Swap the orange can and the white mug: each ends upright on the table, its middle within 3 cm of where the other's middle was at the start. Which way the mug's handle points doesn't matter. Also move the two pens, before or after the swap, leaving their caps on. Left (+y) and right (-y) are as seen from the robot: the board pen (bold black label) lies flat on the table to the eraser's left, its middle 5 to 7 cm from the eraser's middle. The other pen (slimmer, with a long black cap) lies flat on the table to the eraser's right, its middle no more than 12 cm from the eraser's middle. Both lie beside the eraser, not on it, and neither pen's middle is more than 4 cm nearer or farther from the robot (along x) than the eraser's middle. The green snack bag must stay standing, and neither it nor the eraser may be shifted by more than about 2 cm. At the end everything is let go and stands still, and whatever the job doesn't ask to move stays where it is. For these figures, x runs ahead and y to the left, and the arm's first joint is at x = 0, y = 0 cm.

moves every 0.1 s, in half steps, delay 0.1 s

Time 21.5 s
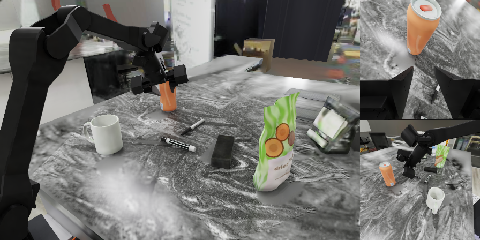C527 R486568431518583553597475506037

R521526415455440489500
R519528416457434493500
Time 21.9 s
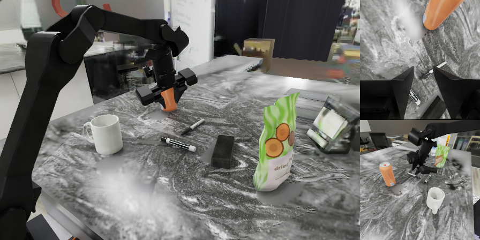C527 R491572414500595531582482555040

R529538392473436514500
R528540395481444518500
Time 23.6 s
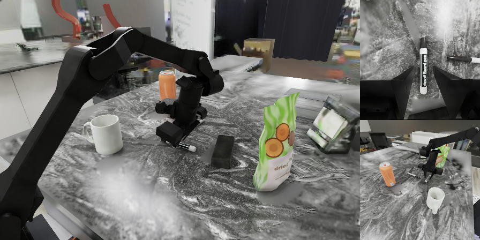C527 R495592392477596514553501585040

R500504500500500500460
R500498500499500498476
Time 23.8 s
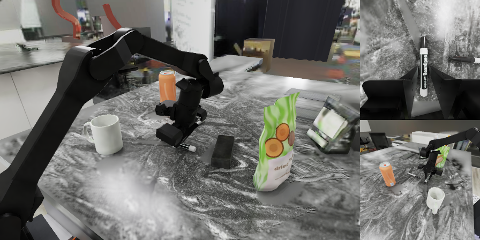C527 R495593392477596514553501585012

R500500500500500500489
R500500500500500500489
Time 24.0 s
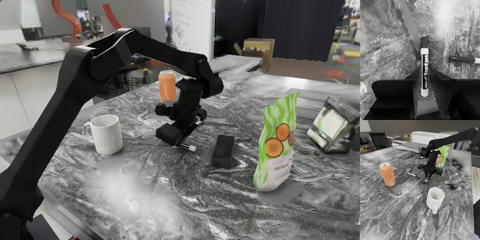C527 R495593392477596514553501585012

R500500500500500500489
R500490500
R500480500
R500464500
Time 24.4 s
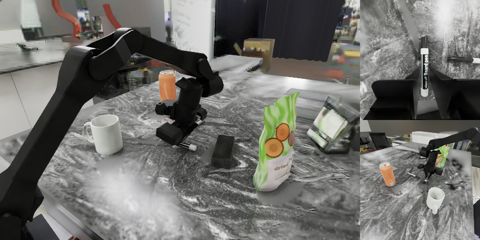C527 R495591392478596514553500585012

R499454498
R499468498
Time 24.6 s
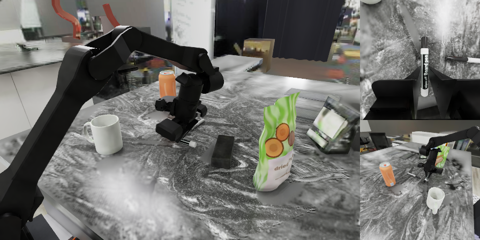C527 R495588392477596514553501585012

R500488500
R500502500
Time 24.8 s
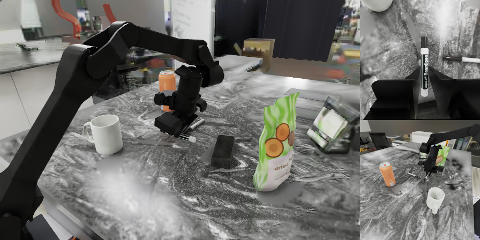C527 R495585392477596513553501585012

hold
hold
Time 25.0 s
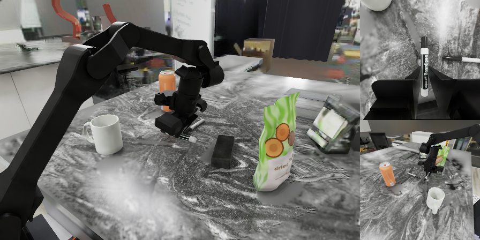C527 R495585392477596513553501585012

hold
hold
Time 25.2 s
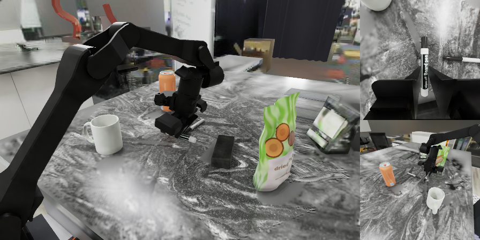C527 R495585392477596513553501585012

R507494497499512498490
R517490494499526498490
R528488489497550499490
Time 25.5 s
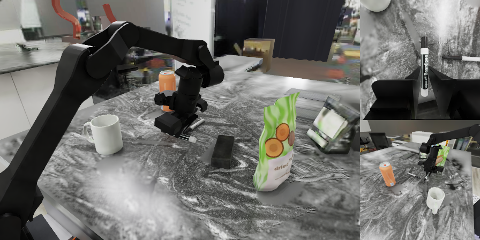C527 R497584391479597515560501580012

R537492486497566499490
R540498487499578498490
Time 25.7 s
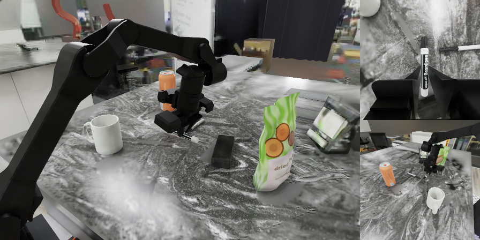C527 R500583390484597517576501565012

R540500487499584498490
R538504488504586500490
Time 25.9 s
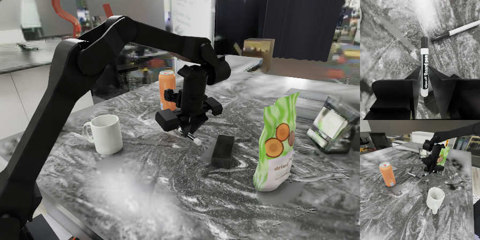C527 R503584389489597519588501547012

R537508486505586502490
R534514489507578502490
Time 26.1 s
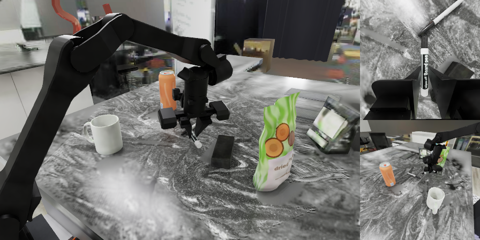C527 R508585388497597523599500512012

R532518488509570501490
R523522493509552501490
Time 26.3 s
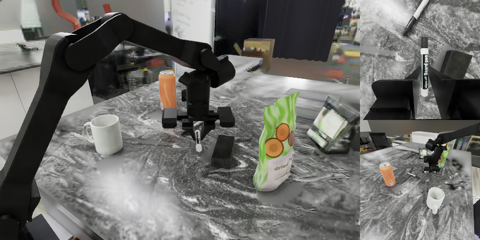C527 R511586386504597524599500486012

R517524494507536502490
R511522496503518501490
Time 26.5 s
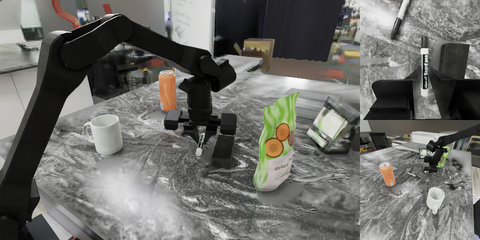C527 R513589385507596525596500473012

R508522499500508500490
R504518500
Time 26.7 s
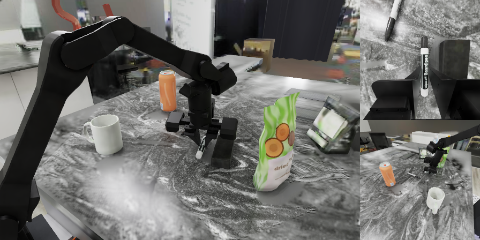C527 R513591385508596525595501470012

R502516499
R502508499
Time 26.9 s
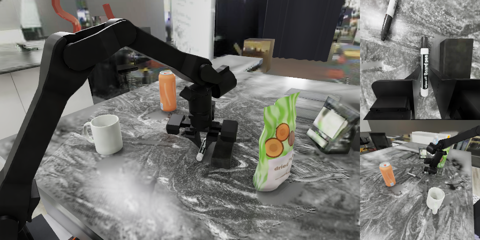C527 R514592385508596525595500470012

hold
hold
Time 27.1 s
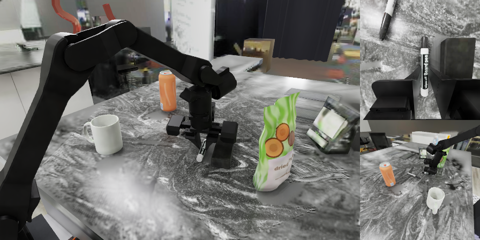C527 R514593385508596525595500469012

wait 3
R499498498500498500517
R499496498500500500517
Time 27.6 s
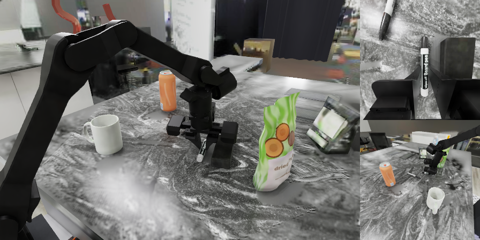C527 R514593385508597525595500469012

R497482499500500500516
R497468499
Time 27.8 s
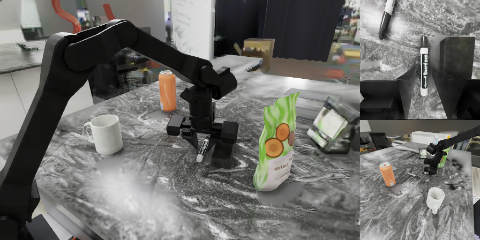C527 R514592385508597525595500470027

R488464509505504496500
R481464522509508490500
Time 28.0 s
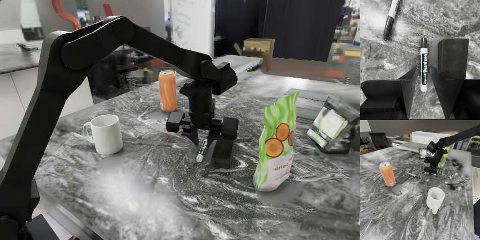C527 R513589385508596525595500469027

R462468547526522479508
R450470564541534472508
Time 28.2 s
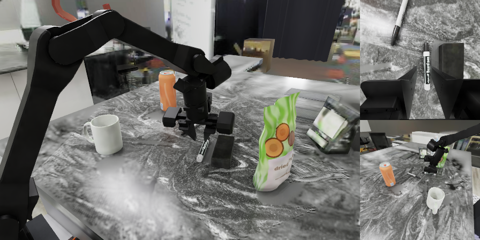C527 R511585388514595529594497465029

R442478573552538474500
R446480572556534479500
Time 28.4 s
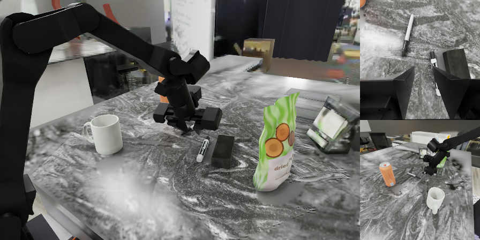C527 R504582397532584543586493450035

R459492556544522487500
R470502546530512495500
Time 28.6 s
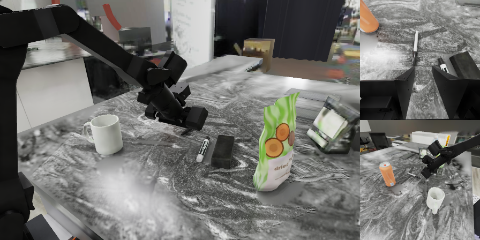C527 R499581403541574554581498441035

R490502523514504497500
R498502505
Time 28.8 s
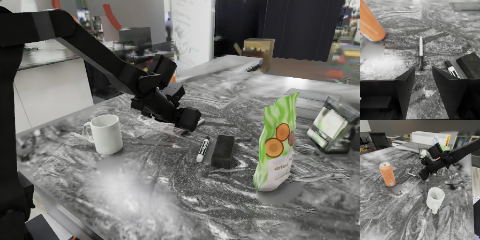C527 R498582406542570557580501440035

hold
hold
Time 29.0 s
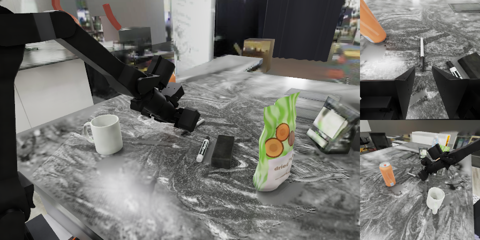C527 R498582406543571556580500439035

hold
hold
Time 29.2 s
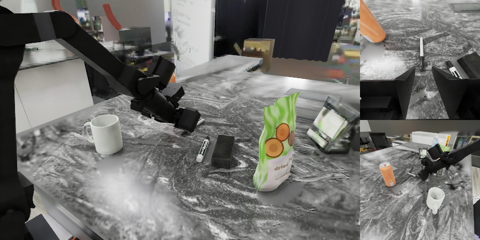C527 R498582406542571556580500440035

R505518507
R511536513500498500500
R512546515
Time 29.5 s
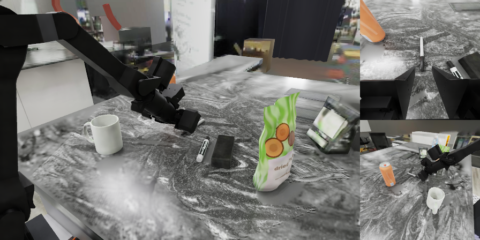C527 R499585407542571556580500440035

R512540515
R509528512
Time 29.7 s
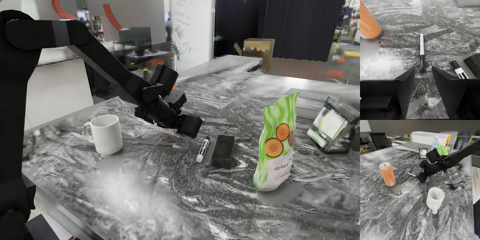C527 R500590408542571556580500440035

R506518510
R504510505502500499465
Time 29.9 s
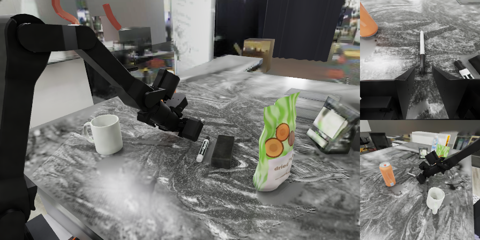C527 R501592409542571556580500440035

R503502501502500499465
R498500501500500500480
